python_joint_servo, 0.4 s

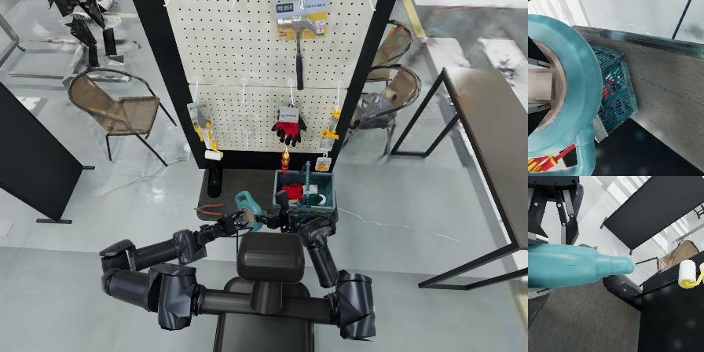R joints -5 -7 21 -118 -32 70 8, 408 48 237, 41 73 -55, 62 -66 -42, 43. L joints -23 63 -69 -109 -169 1 -5, 409 121 193, 61 -68 -41, 76 34 56, 34. Camera -101 -5 1374, 53 3 -85, 6 -100 0
right.servo_j([-0.093, -0.124, 0.361, -2.067, -0.564, 1.224, 0.143])
right.gripper.move(0.043)
left.servo_j([-0.408, 1.106, -1.206, -1.907, -2.950, 0.015, -0.092])
left.gripper.move(0.034)

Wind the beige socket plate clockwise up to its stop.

right.gripper.move(0.000)
left.servo_j([-0.387, 1.148, -1.211, -1.934, -2.732, 0.059, -0.104])
left.gripper.move(0.036)
